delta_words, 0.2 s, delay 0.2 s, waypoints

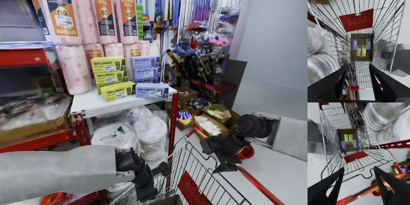R 221 423 329, -38 91 15, -15 -22 96, 78. L -9 541 287, 35 93 13, 28 3 -96, 58. Base. Camera 223, 0 45 89, 100 0 0

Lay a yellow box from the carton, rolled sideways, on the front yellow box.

R left 11 down 6 near 9 tipaway 9 ccw 6 open 1 L right 1 down 51 away 13 cw 2 tipleft 1 open 2 B500500500
